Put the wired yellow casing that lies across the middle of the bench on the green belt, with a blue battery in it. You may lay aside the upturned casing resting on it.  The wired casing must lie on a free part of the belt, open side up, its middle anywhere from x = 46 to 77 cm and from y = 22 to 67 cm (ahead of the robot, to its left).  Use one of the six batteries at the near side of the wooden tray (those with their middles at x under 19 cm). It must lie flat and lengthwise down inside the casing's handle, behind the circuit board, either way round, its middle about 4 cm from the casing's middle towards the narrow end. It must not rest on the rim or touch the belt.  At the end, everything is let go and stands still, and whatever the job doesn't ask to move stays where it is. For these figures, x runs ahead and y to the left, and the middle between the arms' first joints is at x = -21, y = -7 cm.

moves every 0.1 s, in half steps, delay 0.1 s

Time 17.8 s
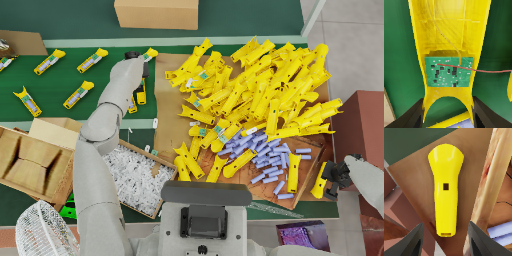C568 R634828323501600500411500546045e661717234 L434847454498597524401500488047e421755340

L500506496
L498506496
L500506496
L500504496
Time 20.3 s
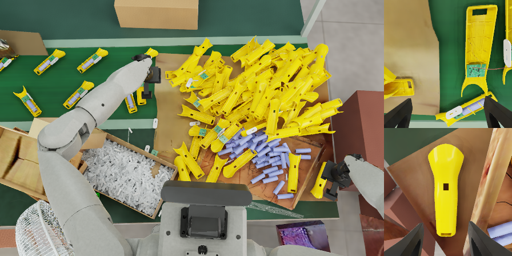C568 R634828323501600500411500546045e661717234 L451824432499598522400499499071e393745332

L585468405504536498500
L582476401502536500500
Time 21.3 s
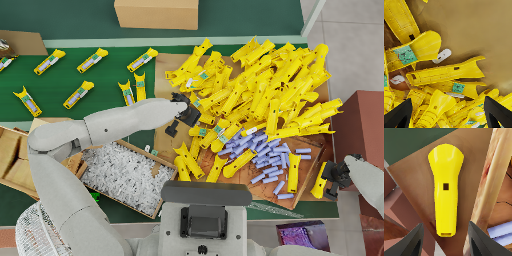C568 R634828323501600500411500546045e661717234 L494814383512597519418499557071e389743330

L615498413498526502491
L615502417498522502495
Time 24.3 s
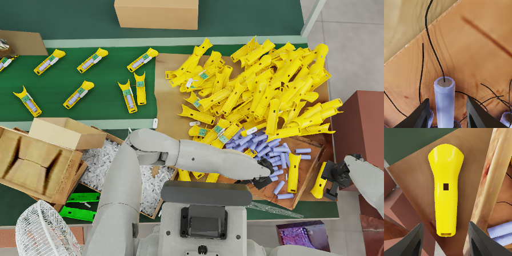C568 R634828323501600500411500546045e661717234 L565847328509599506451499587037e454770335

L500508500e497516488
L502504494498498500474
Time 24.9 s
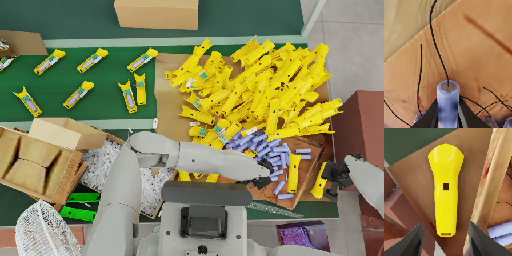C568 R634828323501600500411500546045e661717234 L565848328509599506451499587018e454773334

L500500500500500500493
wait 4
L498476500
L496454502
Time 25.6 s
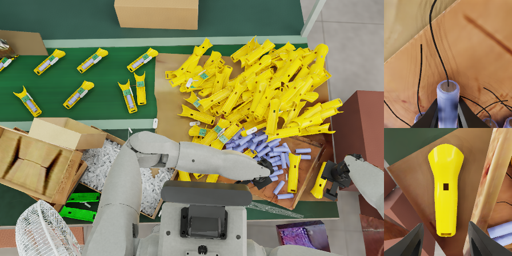C568 R634828323501600500411500546045e661717234 L565848328509599506451499587018e454772334

L481422517
L466400540
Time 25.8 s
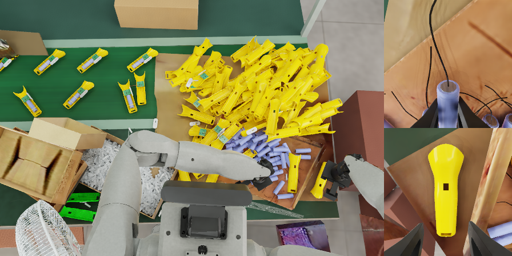C568 R634828323501600500411500546045e661717234 L565843326509600504451501587018e453771335

L434410566506492498490
L413432581508484500490
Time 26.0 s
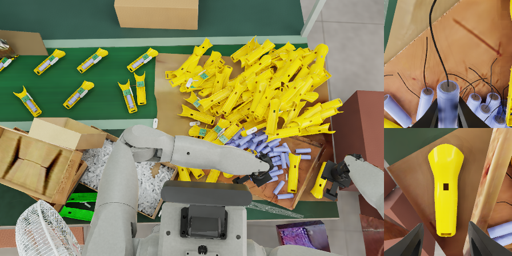C568 R634828323501600500411500546045e661717234 L561833329510599504451501587018e449766338

L393458588510478499504
L389472585508478500500
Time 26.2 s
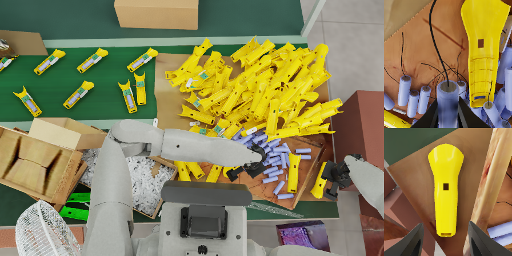C568 R634828323501600500411500546045e661717234 L553827337510599508446499584018e440761341

L387474585508478498490e388462499
L387474585508476498490
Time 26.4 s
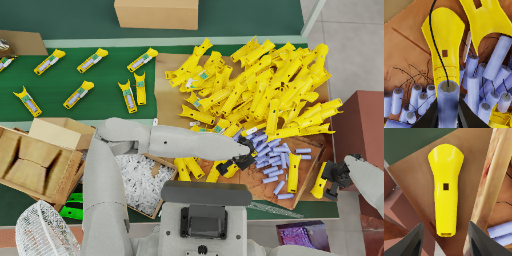C568 R634828323501600500411500546045e661717234 L543825345510599511440497580018e430758341

L389468591512476497504
L391468591510476497500
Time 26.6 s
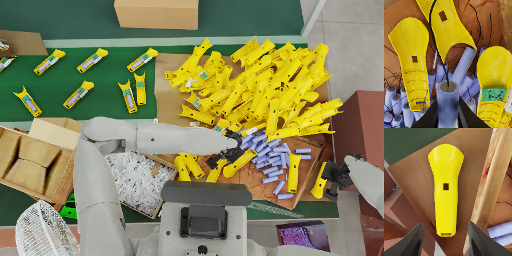C568 R634828323501600500411500546045e661717234 L532823352510598514434496575018e419755340

L391472583508476500490
L389474585508476500490
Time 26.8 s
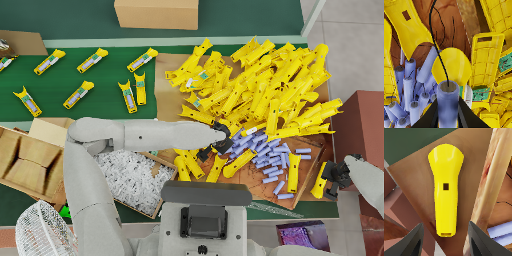C568 R634828323501600500411500546045e661717234 L522820361509598518428494570018e410752338

L391478585508476500504
L389482587506472500500
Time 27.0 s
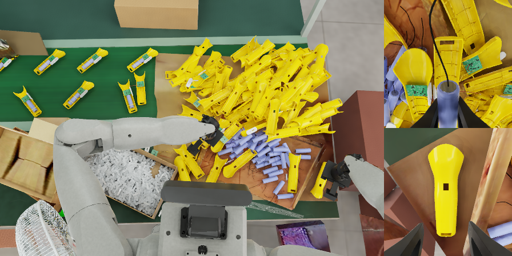C568 R634828323501600500411500546045e661717234 L512818368508597521423492564018e402749336

L387492585504470502490
L387500587502468502490
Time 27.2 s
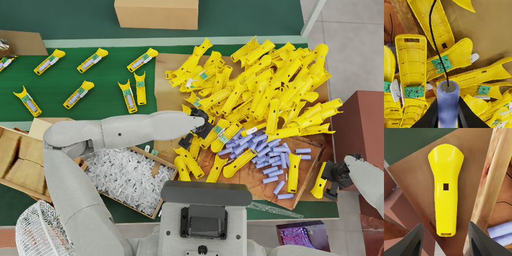C568 R634828323501600500411500546045e661717234 L502816376506597524418491556018e396747333

L389508585500466504504
L391514585498464506500
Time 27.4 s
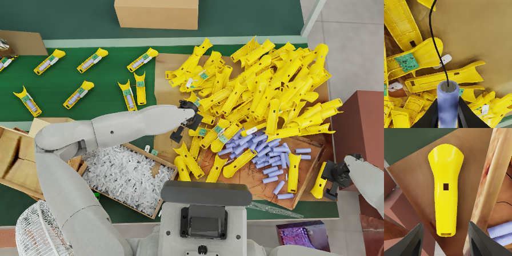C568 R634828323501600500411500546045e661717234 L491817384502597524412490547018e391746330

L393522584496462506490
L393524584496460508490
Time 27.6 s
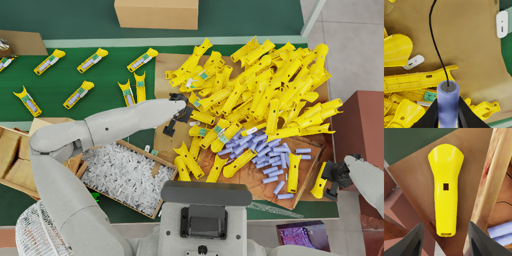C568 R634828323501600500411500546045e661717234 L481819392498597523407489536018e388745329

L393526582496460508504
L395528580494462508500
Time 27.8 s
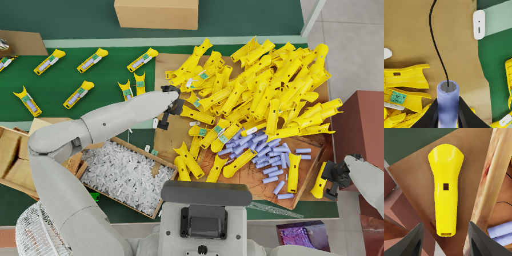C568 R634828323501600500411500546045e661717234 L471822400492598520404487524018e388745329

L395528580494462506490
L395528580494460508490
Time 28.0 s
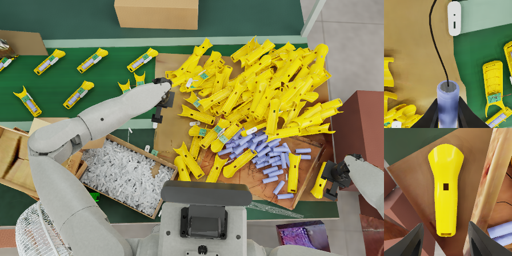C568 R634828323501600500411500546045e661717234 L460825408487598517402485511018e388745329

L410536573496466506504
L428544564496474504500
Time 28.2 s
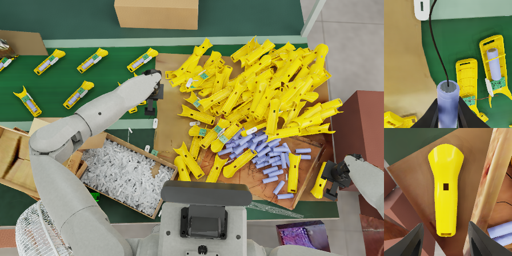C568 R634828323501600500411500546045e661717234 L448827416482598513402483497018e389745330

L453558545496486502500
L470566530498494502490
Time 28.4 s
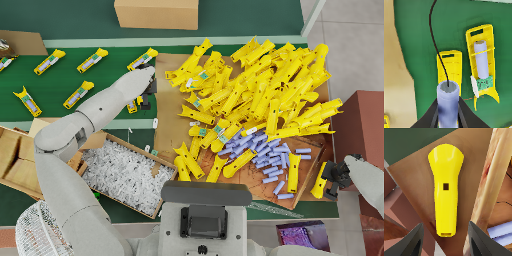C568 R634828323501600500411500546045e661717234 L441831422480597511402481489018e392747331

L485558519
L493550510498500500504
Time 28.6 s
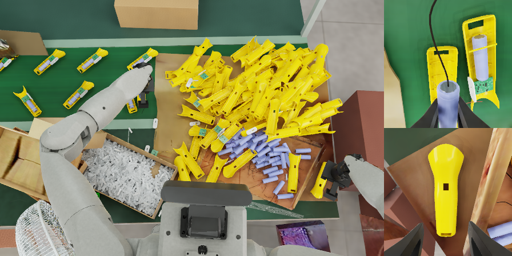C568 R634828323501600500411500546045e661717234 L438837425480597511403481487018e395749332

L498526506
L500508504500500500490
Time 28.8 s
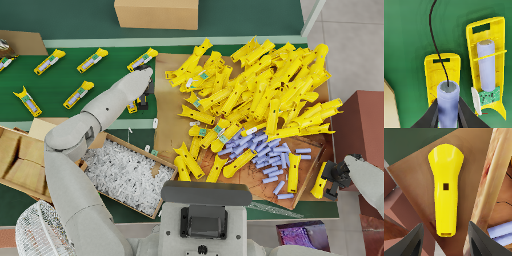C568 R634828323501600500411500546045e661717234 L437842426480597510403481488018e397751332

hold
L500496502500502500504
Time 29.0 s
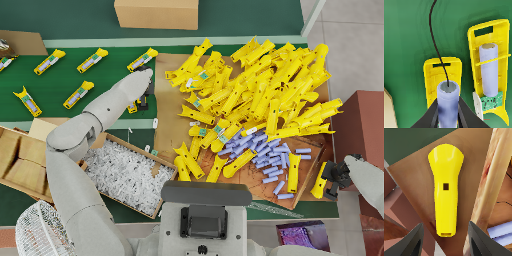C568 R634828323501600500411500546045e661717234 L437843425480597509403481488018e398752332

L500496502
L500496502500500500490
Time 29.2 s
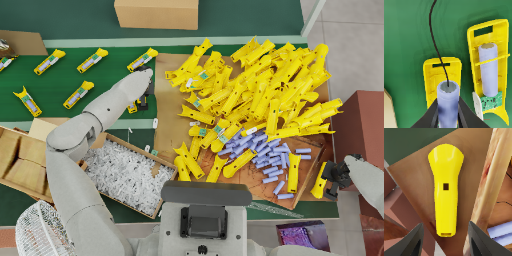C568 R634828323501600500411500546045e661717234 L437843425479597509403481488018e398752332

L502496502
L502496502502500500504
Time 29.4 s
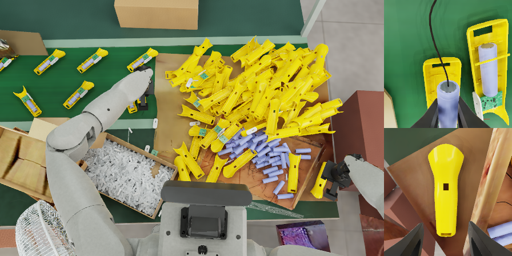C568 R634828323501600500411500546045e661717234 L437843425479597509403481488018e398752332

hold
L500498500500500500490
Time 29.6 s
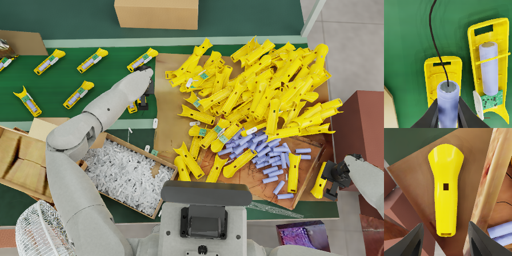C568 R634828323501600500411500546045e661717234 L438843426480597510403481488018e398752332

hold
L500500502500500500504
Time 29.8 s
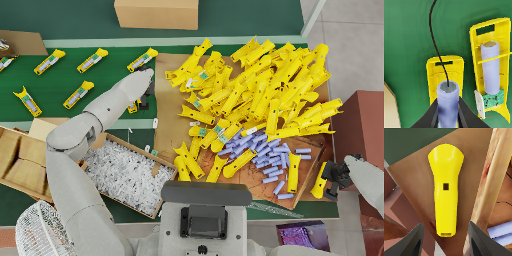C568 R634828323501600500411500546045e661717234 L438842426480597510403481488018e398752332

L498514502
L496530502498498500490
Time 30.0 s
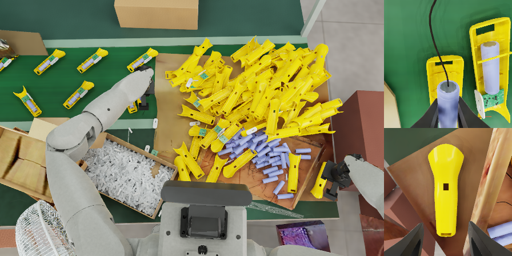C568 R634828323501600500411500546045e661717234 L438842426480597510403481488018e398752332

L496534500
L502534496498500500504
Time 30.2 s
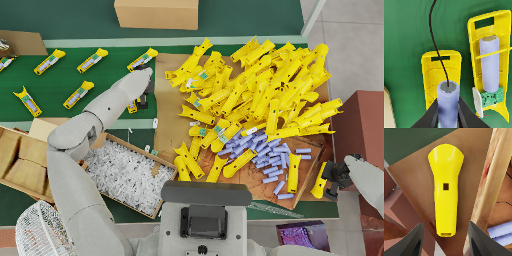C568 R634828323501600500411500546045e661717234 L436844428480597510403481487017e399752333

L502532494
L500528494
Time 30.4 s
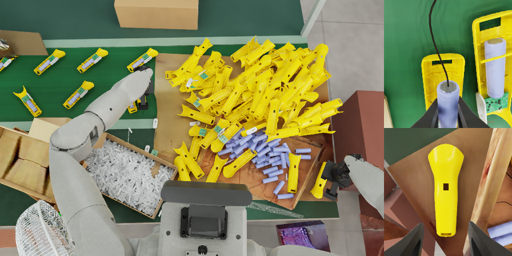C568 R634828323501600500411500546045e661717234 L437846428480597510403481487017e400753333

L496518496498500502490
L500510496e504514494
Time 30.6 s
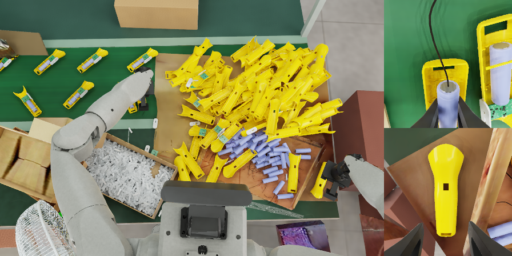C568 R634828323501600500411500546045e661717234 L436848427480597510403481487017e401754333

L502506496500500500504e502512494
L504510494
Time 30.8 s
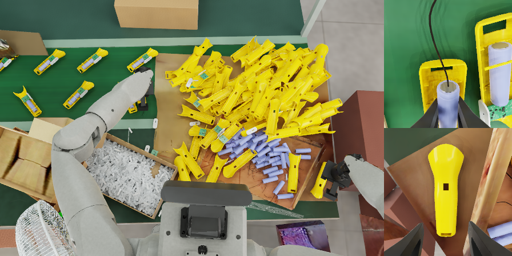C568 R634828323501600500411500546045e661717234 L436848428480597510403481487017e401755333

L498510492
L500508494498502500490
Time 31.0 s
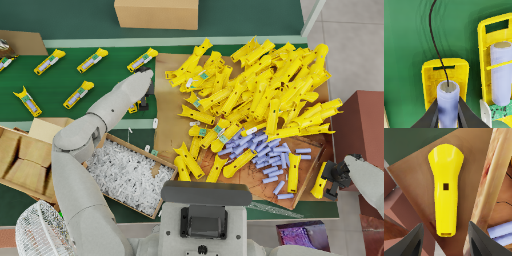C568 R634828323501600500411500546045e661717234 L436848428480597510403481487017e402755332

L500504496
L500502498500500500504
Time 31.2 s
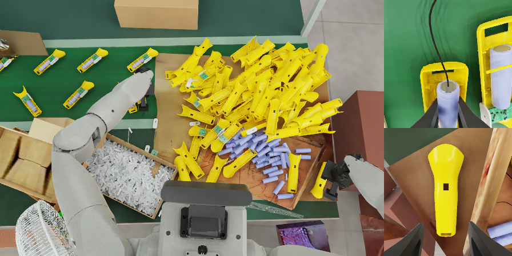C568 R634828323501600500411500546045e661717234 L436849427480597509403481487017e402755332

hold
hold
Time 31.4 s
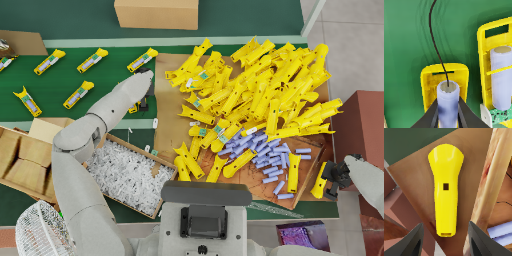C568 R634828323501600500411500546045e661717234 L436849427480597509403481487017e402756332

hold
L500500500500500500490
hold
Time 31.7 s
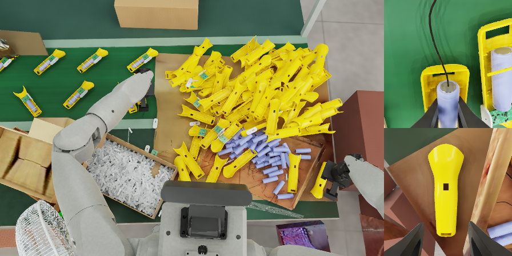C568 R634828323501600500411500546045e661717234 L436849427480597509403481487017e402756332

L500500500500500500514
L500500500500500500506
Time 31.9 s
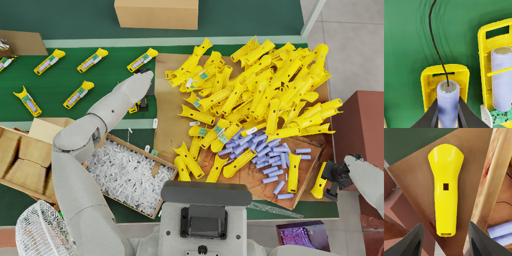C568 R634828323501600500411500546045e661717234 L436849427480597509403481487018e402756332

hold
hold
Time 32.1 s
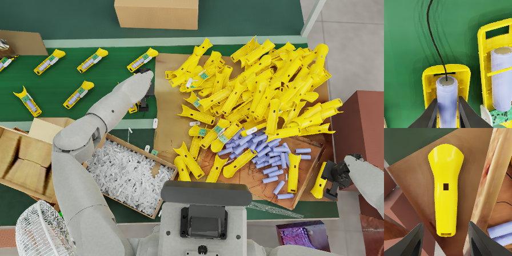C568 R634828323501600500411500546045e661717234 L436849427480597509403481487021e402756332

hold
hold
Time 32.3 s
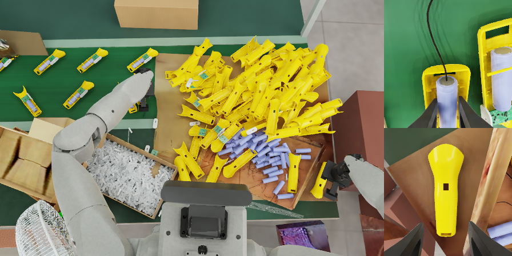C568 R634828323501600500411500546045e661717234 L436849427480597509403481487021e402756332

L500488508
L499476518
L501462522
L502448526
